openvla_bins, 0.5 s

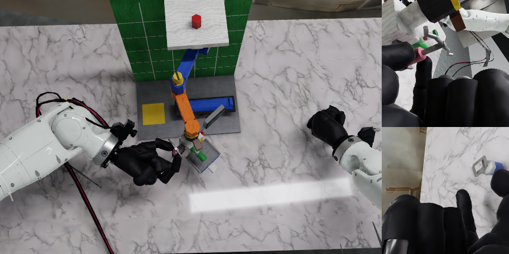R 390 -21 1114, 46 -20 86, 69 69 -21, 36, tips -21 -132 200, -8 -174 194, -30 -137 94, -13 -136 82, 2 -128 80. L -36 60 940, 76 -43 48, 58 78 -22, 11, tips -25 157 181, -17 164 175, -29 139 86, -18 136 76, 1 130 70. Camera 1124, 0 -29 -96

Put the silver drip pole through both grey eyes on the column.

146 125 157 130 131 142 98 128 128 128 128 128 128 128 128 128 128 128 128 128 128 128 119 133 123 126 128 128 76 124 123 131 125 134 131 128 128 128 128 128 128 128 128 128
